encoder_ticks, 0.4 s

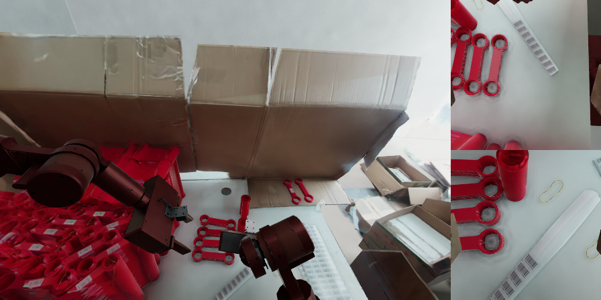R joints 141 -115 -116 -88 -25 106 31, 485 -73 171, 57 -9 -82, -16 -99 0, 74. L joints -43 69 29 -111 -122 35 14, 439 93 281, 3 -51 -86, -100 -7 1, 74. Base. Head 0 36. Camera 172 -1 723, 81 -1 -58, 0 -100 1
3657,738,729,1046,1759,3253,2405,74,1560,2833,2382,782,663,2448,2209,74,0,0,2048,2048,2457

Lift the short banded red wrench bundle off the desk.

3657,738,729,1046,1759,3253,2405,74,1559,2833,2382,782,663,2448,2209,74,20,3,2047,2048,2457
